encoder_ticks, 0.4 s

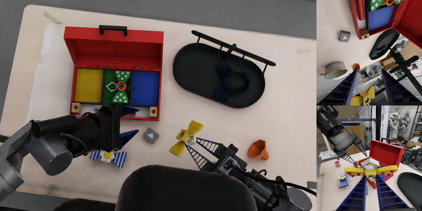R joints 14 -42 32 -100 -149 37 133, 240 -60 210, 50 86 -8, 86 -50 0, 22. L joints 5 47 -28 -121 53 39 -24, 281 92 168, 40 -58 -71, 90 9 43, 56. Camera 137 10 1222, 18 2 -98, 14 -99 0
2207,1571,2413,911,355,2468,3563,22,2107,2579,1730,672,2646,2491,1778,56

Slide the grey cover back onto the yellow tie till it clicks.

2207,1571,2413,911,355,2468,3562,0,2063,2582,1682,677,2564,2524,1890,56
